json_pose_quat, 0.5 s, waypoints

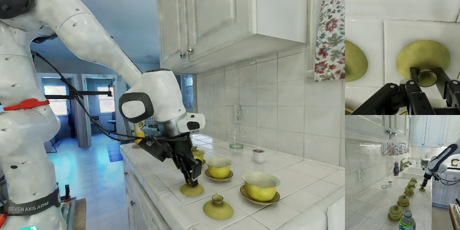R 424 -207 30, 28 2 -96, -4 100 1, 29. Camera 149 -623 280, 47 88 -9, 88 -47 -5
{"arm": {"position": [0.424, -0.207, 0.030], "rotation": [0.143, -0.019, 0.990, 0.006], "gripper": 0.029}}

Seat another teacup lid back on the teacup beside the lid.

{"arm": {"position": [0.423, -0.206, 0.032], "rotation": [0.149, -0.019, 0.989, 0.002], "gripper": 0.000}}
